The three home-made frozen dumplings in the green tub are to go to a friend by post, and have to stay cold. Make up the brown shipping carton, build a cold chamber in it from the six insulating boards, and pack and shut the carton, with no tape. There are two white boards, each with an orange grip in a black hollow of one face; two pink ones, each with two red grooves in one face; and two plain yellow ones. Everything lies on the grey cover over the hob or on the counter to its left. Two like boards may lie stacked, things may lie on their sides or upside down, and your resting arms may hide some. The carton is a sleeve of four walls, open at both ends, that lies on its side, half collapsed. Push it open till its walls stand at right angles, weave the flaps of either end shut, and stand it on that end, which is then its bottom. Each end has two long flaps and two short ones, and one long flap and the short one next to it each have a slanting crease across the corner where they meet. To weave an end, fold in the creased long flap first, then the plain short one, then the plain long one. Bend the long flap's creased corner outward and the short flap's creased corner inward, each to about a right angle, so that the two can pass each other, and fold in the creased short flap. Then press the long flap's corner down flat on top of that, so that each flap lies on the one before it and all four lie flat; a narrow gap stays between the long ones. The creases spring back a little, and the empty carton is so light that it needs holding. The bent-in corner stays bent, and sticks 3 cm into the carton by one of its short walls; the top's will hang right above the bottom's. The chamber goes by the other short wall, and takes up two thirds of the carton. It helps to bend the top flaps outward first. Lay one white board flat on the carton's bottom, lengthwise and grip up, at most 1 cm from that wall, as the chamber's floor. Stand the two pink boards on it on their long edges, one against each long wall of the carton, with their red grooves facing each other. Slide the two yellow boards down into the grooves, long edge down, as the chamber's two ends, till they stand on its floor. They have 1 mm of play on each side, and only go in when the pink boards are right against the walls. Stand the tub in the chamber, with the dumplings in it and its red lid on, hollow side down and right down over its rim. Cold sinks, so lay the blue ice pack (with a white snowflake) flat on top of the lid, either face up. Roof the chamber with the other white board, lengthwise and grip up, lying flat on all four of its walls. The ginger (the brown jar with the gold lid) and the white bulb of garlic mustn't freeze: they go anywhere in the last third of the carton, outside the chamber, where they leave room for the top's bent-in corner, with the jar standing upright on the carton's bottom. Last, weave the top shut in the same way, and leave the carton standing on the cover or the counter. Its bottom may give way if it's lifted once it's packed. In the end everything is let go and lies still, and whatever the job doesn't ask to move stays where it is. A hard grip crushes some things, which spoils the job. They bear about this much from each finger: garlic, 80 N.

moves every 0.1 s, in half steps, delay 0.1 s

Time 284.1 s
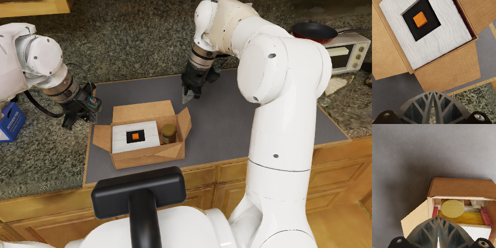C544 R497629412471596505519511403000e537550333 L428627384509595531469532410000e405546285

R566500533503502504500 L534496479508522509500
R566500533503502504500 L534494479508522511500
R564500534505504503500 L532496477508520511500
R539500520 L537496474511524512500
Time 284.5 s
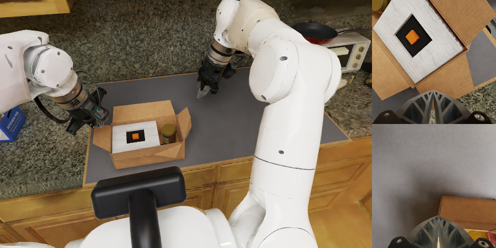C544 R510628419470595508519514403000e543553335 L435627380506594535454534418000e404545280

R512500508 L544494468511530514500
L548494465512532516500
L548494467512532516500e492502473
L548494465512532516500e491504475
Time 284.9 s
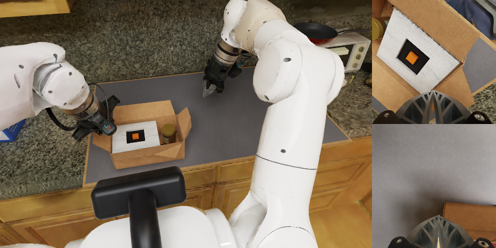C544 R513628420470595509517515403000e545554336 L443626374504591541435533432000e405544274

L548494467511532514500
L548494467512532516500
L546494468513532516500
L528496480508520509500
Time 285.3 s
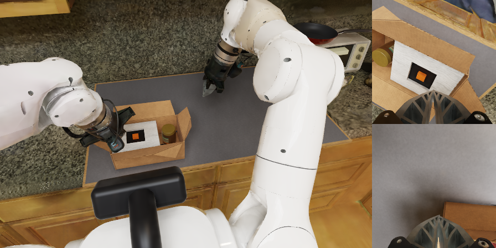C544 R513628420469595509517515403000e545554336 L452625367504588547418530451000e404544269

L525496483506516507500
L529494482508518509500
L530494479508520511500
L518496488506512507500
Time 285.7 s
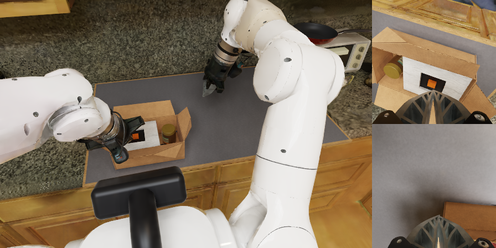C544 R513628420469595509517515403000e545554336 L458625363505586551410526464000e405543266

L514498491505508505500e492504502
L514498491503510505500e492504502
L516500488503510504500
L512498491503508504500
